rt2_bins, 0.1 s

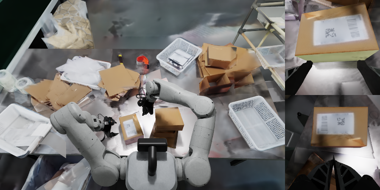R 395 43 233, -24 27 -93, 92 37 -13, 4. L 328 237 148, 26 -50 -83, -95 -28 -13, 82. Camera -149 24 1281, 56 2 -83, 2 -100 -1

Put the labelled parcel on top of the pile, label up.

0 128 128 128 128 128 128 242 128 128 128 128 128 128 0
